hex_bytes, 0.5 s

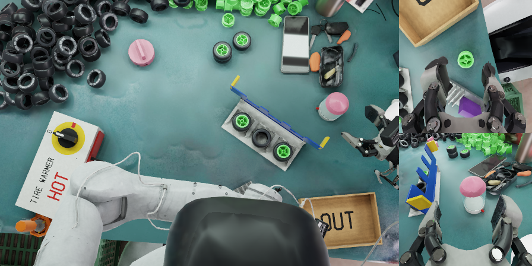R 383 1198 239, -71 20 67, 70 12 71, 88. L 189 1228 -20, 32 94 -14, -41 0 -91, 51. Camera 1299, 0 99 17, 100 0 0

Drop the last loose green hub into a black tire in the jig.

75B86C7E57D58596DB42A7FF7F97FC8047F98018FC
